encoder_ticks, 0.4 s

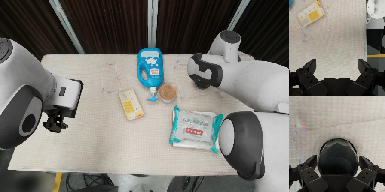R joints -1 40 1 -101 -2 142 125, 660 -248 35, 1 0 -100, -20 98 0, 85. L joints -1 -42 0 -153 0 113 45, 334 250 326, 3 1 -100, -100 1 -3, 85. Camera 184 -12 897, 37 5 -93, 13 -99 0
2034,2506,2060,894,2029,3663,3467,85,2039,1575,2047,308,2053,3333,2556,85

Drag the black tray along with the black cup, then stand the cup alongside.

2033,2502,2062,889,2031,3661,3466,85,2039,1575,2047,308,2053,3333,2556,85
